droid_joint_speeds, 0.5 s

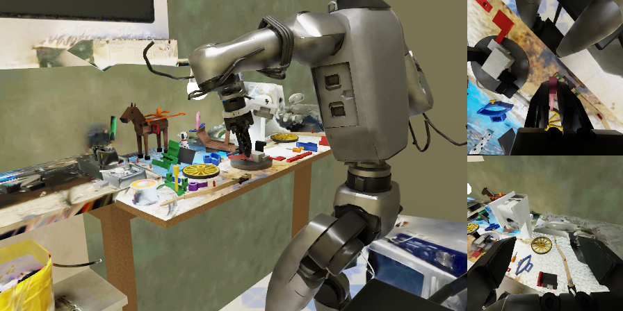R joints 13 -15 -72 -40 25 47 79, 165 -276 203, 90 36 -25, 37 -93 -3, 82. L joints -54 74 -63 -33 4 13 -71, 169 112 60, -18 -19 -97, -70 72 -1, 10. Camera -363 749 302, 64 -71 -29, -74 -67 0

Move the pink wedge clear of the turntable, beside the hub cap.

[0.00, 0.00, 0.00, 0.00, 0.00, 0.00, 0.00, 0.00, 0.04, 0.19, 0.03, 0.19, -0.04, -0.45, 0.03, 1.00]
